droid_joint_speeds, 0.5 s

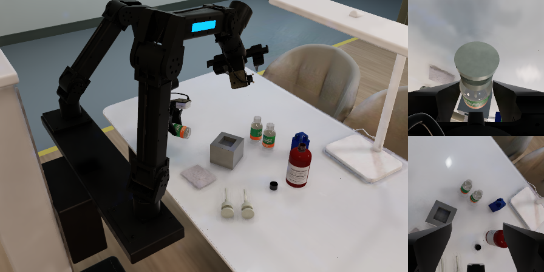R joints 24 97 86 -41 3 150, 423 -75 378, 56 23 -80, 70 -65 30, 65. L joints 5 134 55 -3 40 57, 337 174 61, 13 -61 -78, 83 49 -25, 44. Camera -269 -857 871, 47 67 -57, 82 -58 0

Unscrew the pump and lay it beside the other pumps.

[-0.07, 0.39, 0.17, -0.23, -0.01, -0.05, 0.25, -0.09, -0.07, 0.01, 0.00, 0.01, -0.60, 0.64]
